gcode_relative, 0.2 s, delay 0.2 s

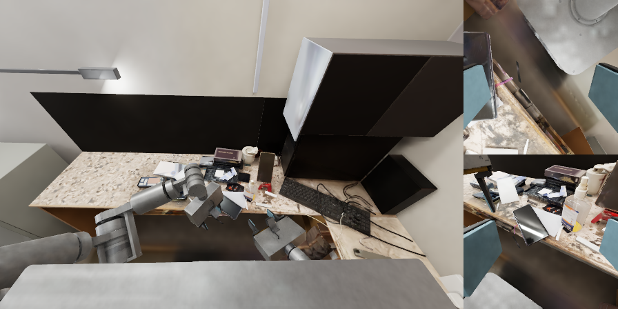R 335 -127 158, 80 42 -42, 47 -88 0, 82. L 364 71 107, -10 -15 -98, -80 61 -1, 82. Base. Camera 72 1 774, 71 -2 -70, -2 -100 2

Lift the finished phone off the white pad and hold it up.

M100 (base) 10.0 0.0 0.0
